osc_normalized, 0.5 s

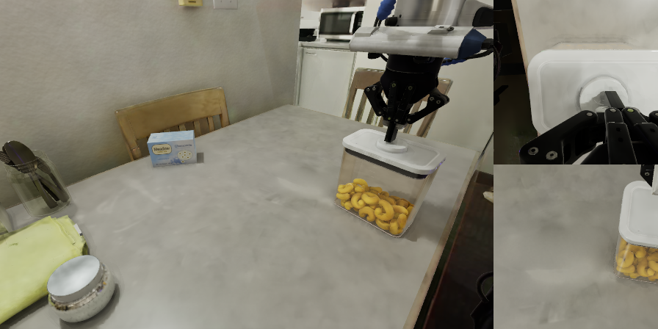R 451 -46 185, -1 1 -100, 99 -11 -1, 0. Camera 350 437 374, 60 -61 -51, -72 -70 -2

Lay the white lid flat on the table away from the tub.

[0.002, -0.001, -0.006, 0.000, 0.000, 0.000, 1.00]
